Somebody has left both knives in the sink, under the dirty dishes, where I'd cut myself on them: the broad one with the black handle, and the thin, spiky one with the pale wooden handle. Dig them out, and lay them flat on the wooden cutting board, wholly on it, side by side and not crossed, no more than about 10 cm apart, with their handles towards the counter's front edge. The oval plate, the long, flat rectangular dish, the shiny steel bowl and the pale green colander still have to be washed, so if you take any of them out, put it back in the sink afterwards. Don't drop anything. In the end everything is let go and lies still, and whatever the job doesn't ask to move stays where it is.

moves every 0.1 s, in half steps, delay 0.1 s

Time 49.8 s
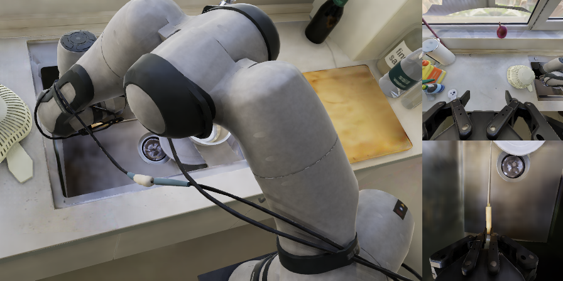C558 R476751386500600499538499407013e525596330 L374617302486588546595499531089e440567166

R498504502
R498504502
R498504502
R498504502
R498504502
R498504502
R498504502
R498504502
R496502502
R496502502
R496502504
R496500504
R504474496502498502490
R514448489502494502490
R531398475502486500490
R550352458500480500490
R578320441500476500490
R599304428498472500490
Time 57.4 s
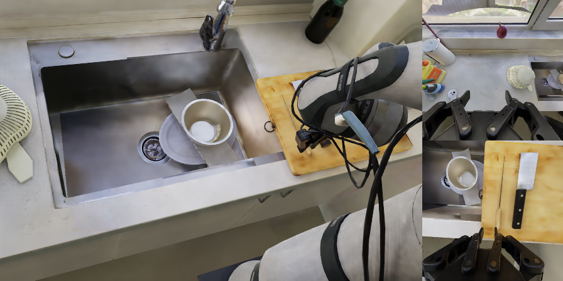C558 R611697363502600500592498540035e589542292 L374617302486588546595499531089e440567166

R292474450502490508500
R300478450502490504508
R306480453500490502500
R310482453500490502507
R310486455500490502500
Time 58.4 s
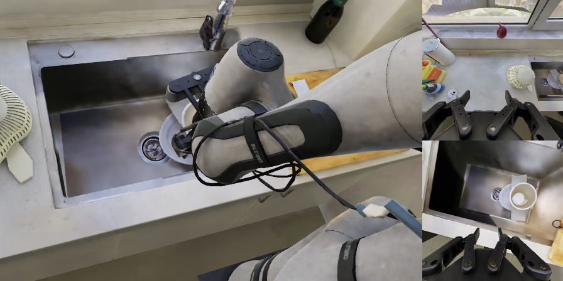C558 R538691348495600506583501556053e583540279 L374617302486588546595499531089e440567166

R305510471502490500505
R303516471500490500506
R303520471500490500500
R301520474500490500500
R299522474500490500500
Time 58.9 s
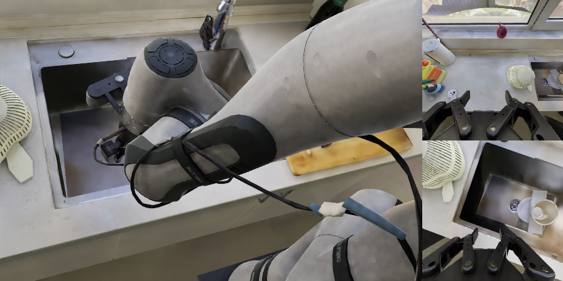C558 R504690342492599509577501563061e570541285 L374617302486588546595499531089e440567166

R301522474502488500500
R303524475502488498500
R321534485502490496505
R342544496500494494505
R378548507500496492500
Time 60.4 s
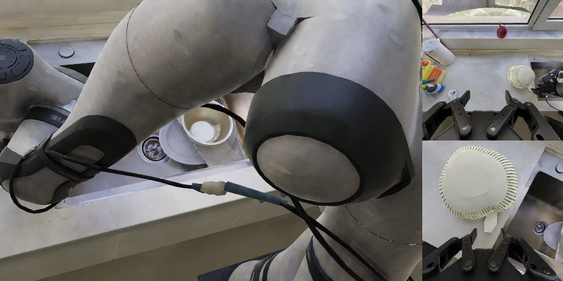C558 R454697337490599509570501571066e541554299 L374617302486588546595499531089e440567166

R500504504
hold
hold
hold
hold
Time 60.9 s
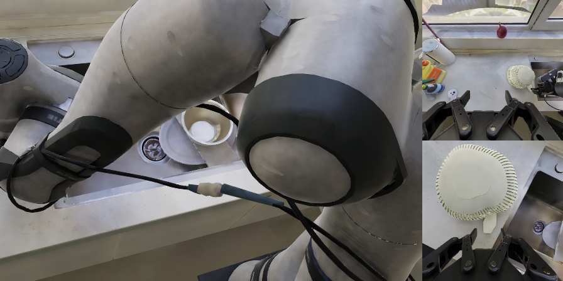C558 R454698337491599509570500571066e540555299 L374617302486588546595499531089e440567166

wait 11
R500522498494500496500
R498544498490500490500
R496564498486500489494
R490576500486498489494
R486570503488500492494
R486560505490500496500
R486544503492500498500
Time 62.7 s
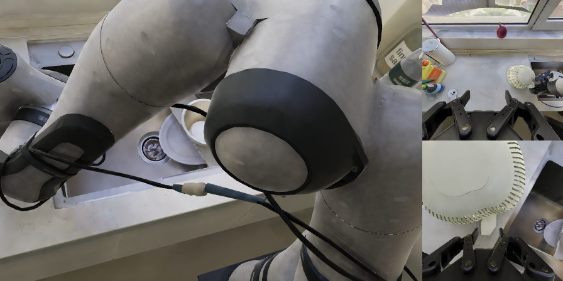C558 R455706337497600505570498571059e535559302 L374617302486588546595499531089e440567166

R488530502492500500500
R490520502494500500500
R492516500
R494514500
R496512498
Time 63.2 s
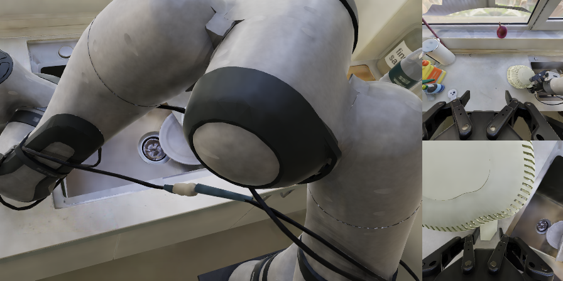C558 R454710338498600504570498571058e532562304 L374617302486588546595499531089e440567166

R496510498494500502460
R496510498494500502460
R496510498494500502460
R496510498494500502460
R498510500496500500466
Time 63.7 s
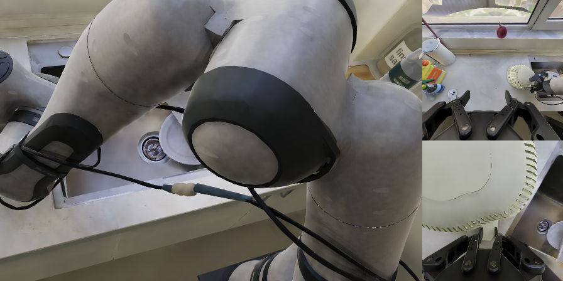C558 R454710337498600504570499571029e532562304 L374617302486588546595499531089e440567166

R502512502498500500476
R504512502498500498486
R504512500
R504512498
R504512498
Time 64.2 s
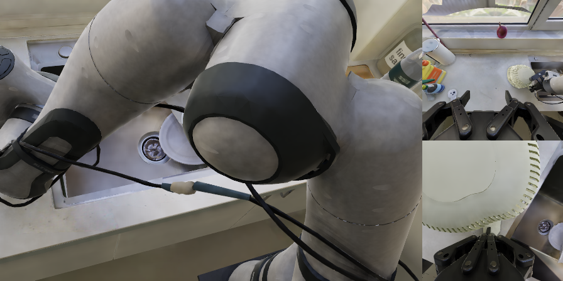C558 R453710338497600502570500571000e532563305 L374617302486588546595499531089e440567166

R504512498
R504512498
R504512498
R504512498
R504512498
R512506502500496498500
R518502505500490498500
R537502515500478498500
R553502524500468498500
R571502531500460498500
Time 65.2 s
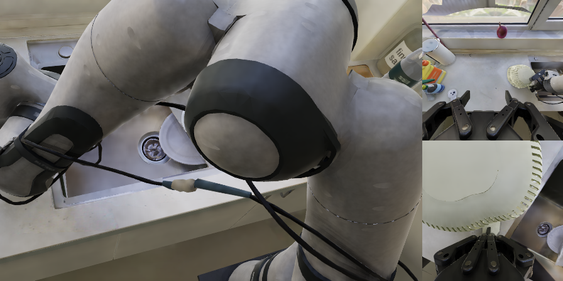C558 R454710339497600502566501576000e533563306 L374617302486588546595499531089e440567166

R500500500500500500500
R500500500500500500500
R492500492500506500500
R492500490
R494500490
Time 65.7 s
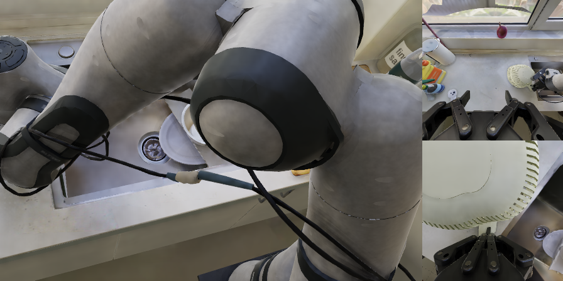C558 R455710341496600501561501579000e534562307 L374617302486588546595499531089e440567166

R494500490
R501478476502512500500
R511456462504522500500
R496446442506542500500
R485438431506558500500
R463438421508574500500
R447446418508584500500
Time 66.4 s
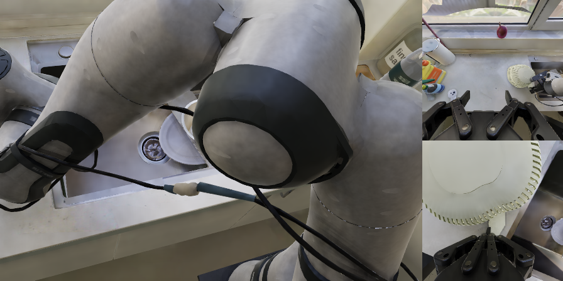C558 R451707333497600502577501564000e533561303 L374617302486588546595499531089e440567166

R423454427508590500500
R404462440506594500500
R371474469506594500500
R342486492506596500500
R325500517508594500500
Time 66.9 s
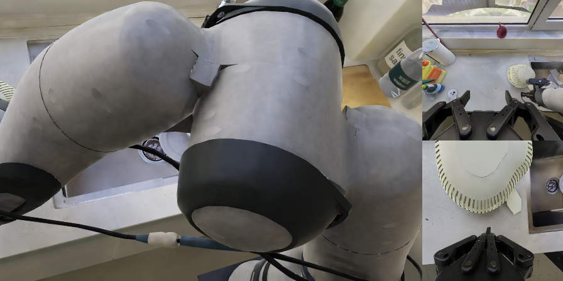C558 R435701318499600505599500514000e527563292 L374617302486588546595499531089e440567166

R315508529508594498500
R330514558508582498500
R345516582506572498500
R378512599506558500500
R404508606506548502500
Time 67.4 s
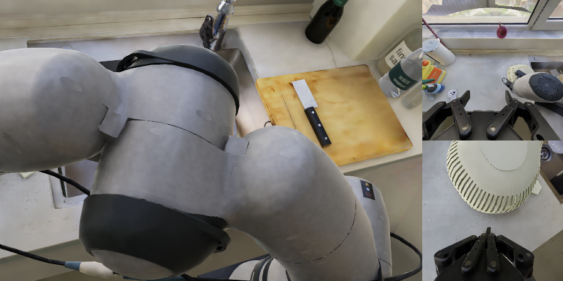C558 R409702322504600506592498462000e511582291 L374617302486588546595499531089e440567166

R453500584506530502500
R498492560504518502500
R531486537504506502500
R551478524502498502500
R565474516502494502500
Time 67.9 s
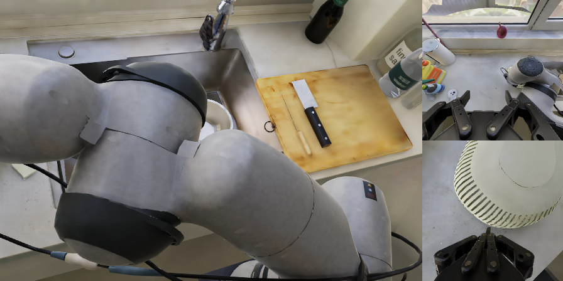C558 R404707334506600506586498448000e507594295 L374617302486588546595499531089e440567166

R579468515502490502500
R587466515504488502500
R593464517504488502500
R595466516504486502500
R597466516504486502500
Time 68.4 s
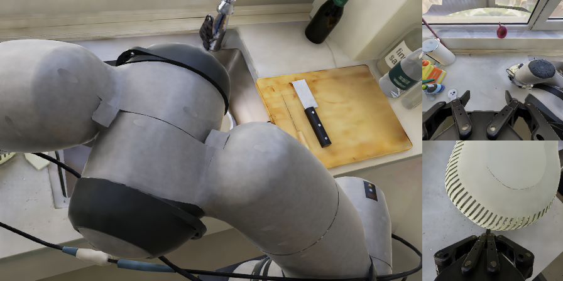C558 R414707336505600506588498452000e510585295 L374617302486588546595499531089e440567166

R593466517504486502500
R589466517504486502500
R567466513506490502500
R546468510506492504500
R531462483506484504500
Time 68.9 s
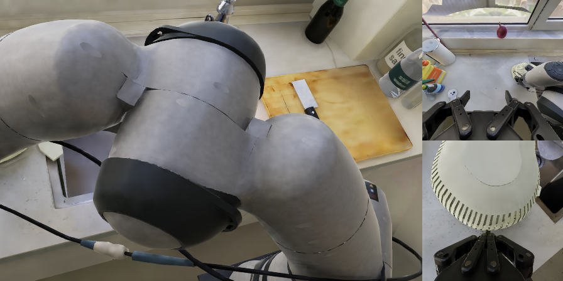C558 R426707337505600505590497457000e516576295 L374617302486588546595499531089e440567166

R524458457506474504500
R544458450504454504514
R566458451504436504508
R595460468504424504514
R613460482504416504505
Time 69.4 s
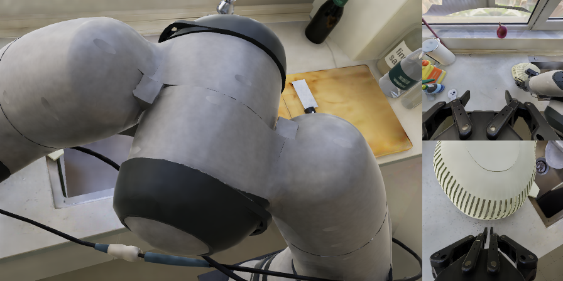C558 R430705330503600506598498478011e520570293 L374617302486588546595499531089e440567166

R624462493504412504515
R626462501502410504509
R633462515502410506516
R637462527502410506510
R642464553504408508516
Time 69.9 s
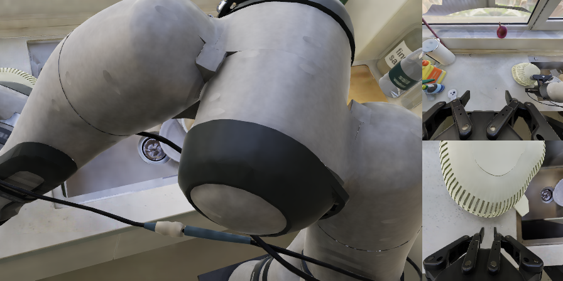C558 R448704329499600506595499531033e531560296 L374617302486588546595499531089e440567166

R645466571504408508510
R641468585506408508516
R635468589506410508509
R595476588506424506511
R555482588506436506505
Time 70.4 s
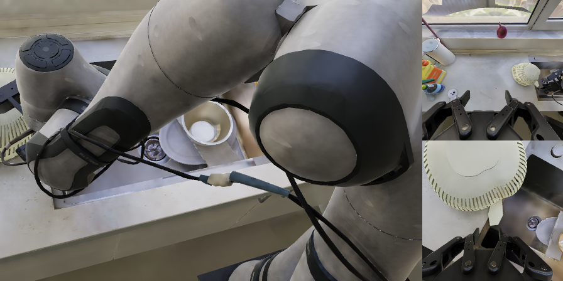C558 R472703345494600504565501576056e544554303 L374617302486588546595499531089e440567166

R515488571506454506505
R488494558504466506500
R479496537504478504500
R481496521502486504500
R488496510502492502500
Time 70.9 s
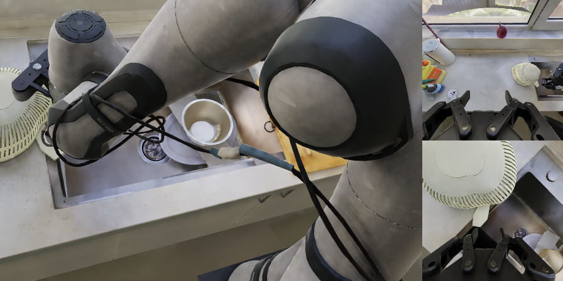C558 R476703356492600504545500589062e548554308 L374617302486588546595499531089e440567166

R494492506
R498488506
R500488508
R500488506
R502490504
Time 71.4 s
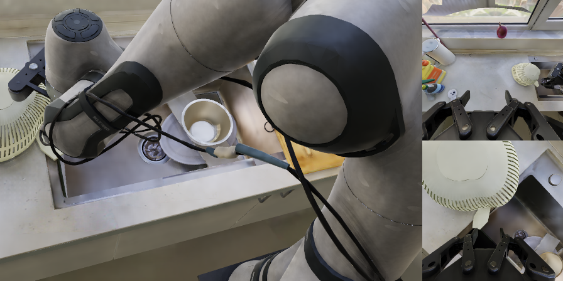C558 R474703357491600504543500590062e547555309 L374617302486588546595499531089e440567166

R504490502
R504492500
R504494500
R504496498
R506498496
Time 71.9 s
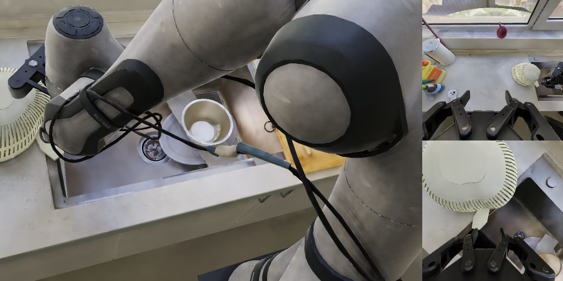C558 R474702358491599504542500591062e548555309 L374617302486588546595499531089e440567166

R506500496
R506500496
R504500498
hold
hold
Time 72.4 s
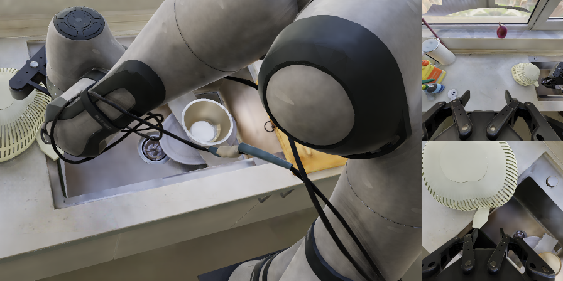C558 R475702357491600504542500591062e548554308 L374617302486588546595499531089e440567166

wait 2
R493514482498500494500
R487528464494502488500
R482538455491502484500
R476546451491504482500
R475544469493504486500
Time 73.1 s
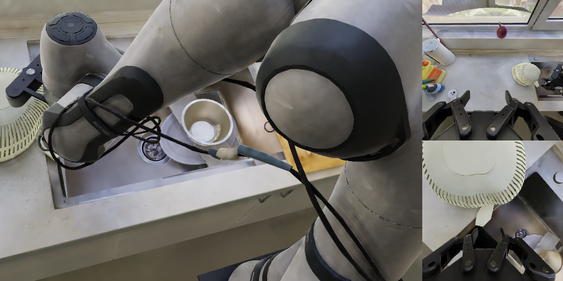C558 R475704352495600502541500591062e547555308 L374617302486588546595499531089e440567166

R477544487496504490500
R484538501498504494500
R488532508498504494500
R490524510500504496500
R490518510
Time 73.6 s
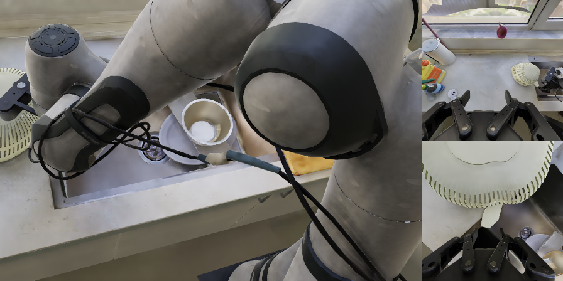C558 R473708348498600499541501591062e543557309 L374617302486588546595499531089e440567166

R490516510
R490514510
R490514510
R490514508
R492510504
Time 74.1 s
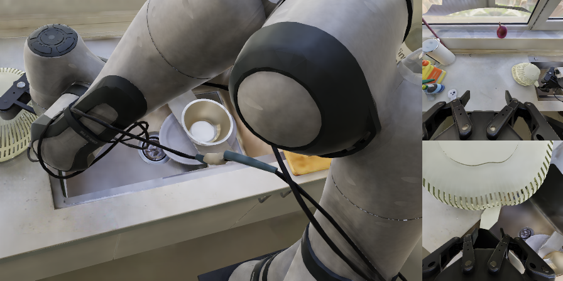C558 R473709349499600500542501591062e542558310 L374617302486588546595499531089e440567166

R496506500
hold
hold
R504496500
R504496500
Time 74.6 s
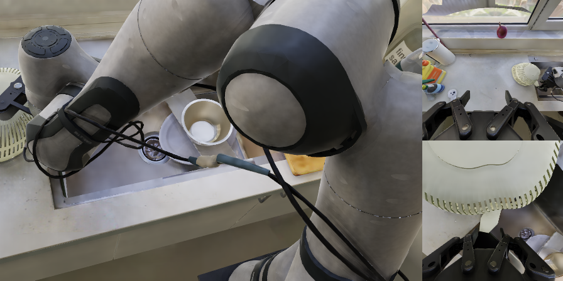C558 R472711350500600500543500590062e540559310 L374617302486588546595499531089e440567166

R504496500
R502496498
R502496498
R502496498
R502496498
R502496498
R502496498
R502496498
R502496498
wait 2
R504500498
R504502498
hold
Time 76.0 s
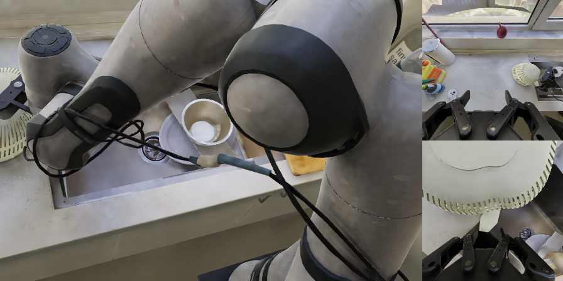C558 R472710350500600500543500590062e541559310 L374617302486588546595499531089e440567166

hold
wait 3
R498508498
R500516496
R500522496
R496528498
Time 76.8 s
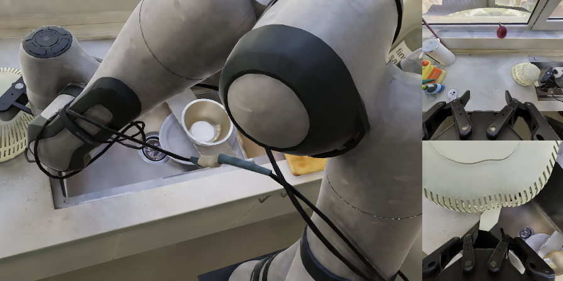C558 R473711349501600500543500590062e541559310 L374617302486588546595499531089e440567166

R494526500
R490524502
R497520518500498502500
R503518532500494502500
R508516546500490502500
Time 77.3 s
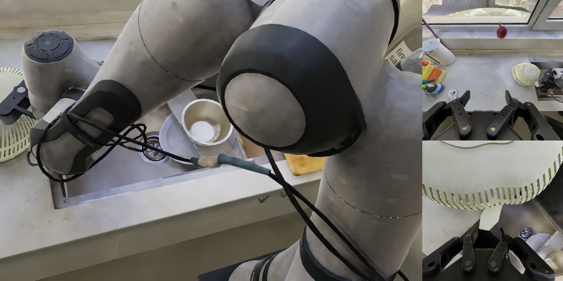C558 R474712349501600499542500591062e541559310 L374617302486588546595499531089e440567166

R510516556500488502500
R508516558500486502500
R504516558500484502500
R502516556500484502500
R500516556500482502500
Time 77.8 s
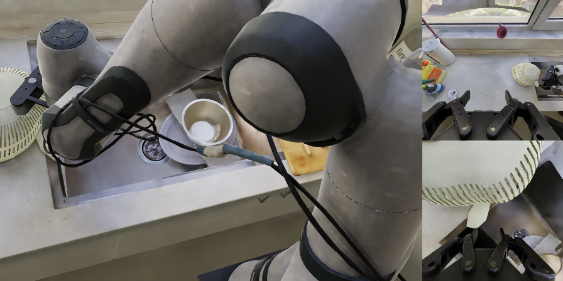C558 R478712357501600500536500593062e543560313 L374617302486588546595499531089e440567166

R498516556498482502500
R496518556498482502500
R494518556498484500500
R494518552498484500500
R491518538498488500500
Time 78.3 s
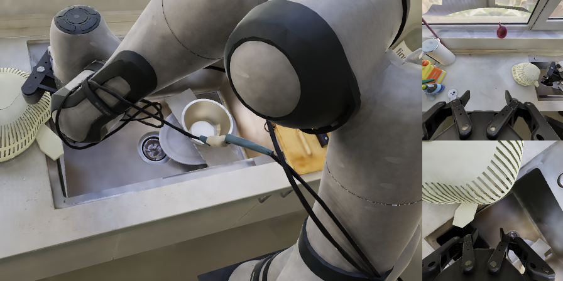C558 R481712366500600501528499596062e544561317 L374617302486588546595499531089e440567166

R487516523496492500500
R486516513496496500500
R484516507
R486514507
R486516507
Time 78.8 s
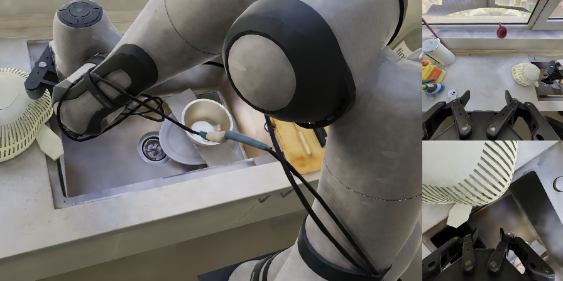C558 R481712369500600501525499597062e544562319 L374617302486588546595499531089e440567166

R488514506
R492512506
R496506504
hold
hold
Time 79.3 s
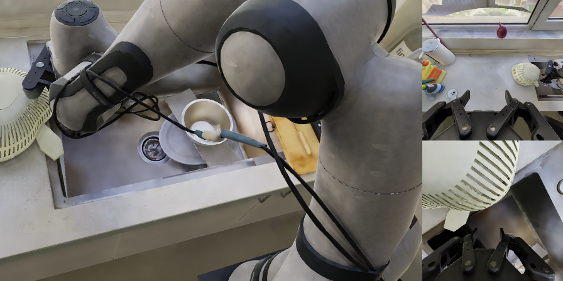C558 R479715370500600500524500597062e543564321 L374617302486588546595499531089e440567166

R500496496
R502496496
R502496496
R504496498
R504496498
R504496498
R504496498
R504496498
R504496498
R504496498
R504496498
R504498498
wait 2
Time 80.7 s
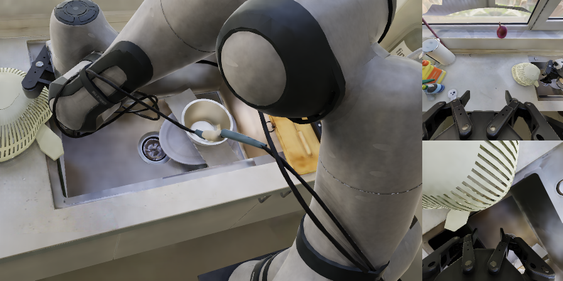C558 R479714370500600499524501597062e543564321 L374617302486588546595499531089e440567166

hold
hold
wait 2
R499478484500504500500
R501454466500508500500
R489438432500522500500
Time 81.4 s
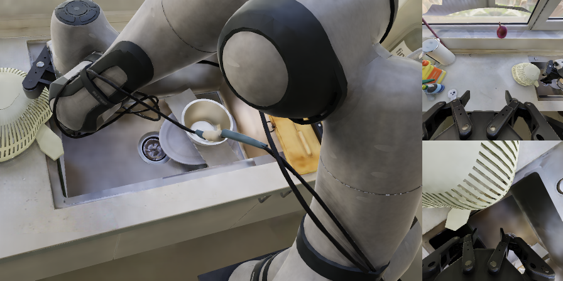C558 R479714369500600499524501597062e544563319 L374617302486588546595499531089e440567166

R476430401502536500500
R447444366502556498500
R424462343500572498500
R408480351500582498500
R403492372500588498500
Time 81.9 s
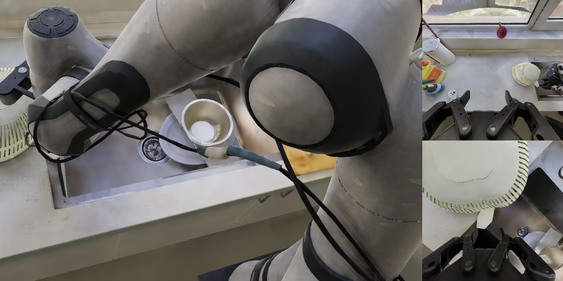C558 R471704350499600499551501586062e544556308 L374617302486588546595499531089e440567166

R400500404502592498500
R397504428502594498500
R386508452502596498500
R377516465500596498500
R369524481500596496500
